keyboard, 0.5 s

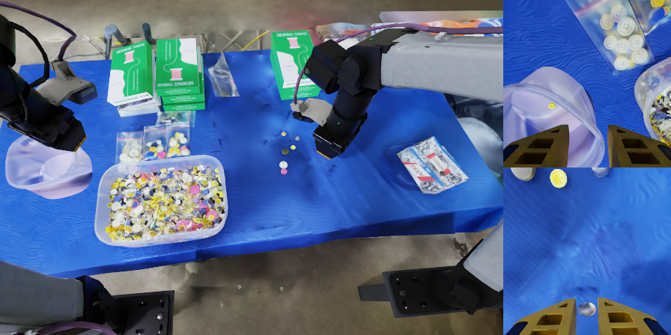R 194 498 299, 3 100 -4, 64 1 77, 10. L -322 430 265, 5 100 6, 91 -2 -42, 23. Camera 552, 4 89 45, 100 -4 0

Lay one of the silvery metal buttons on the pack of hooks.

R> d43 r6 s6 e3 x10 L> d70 f3 w12 e3
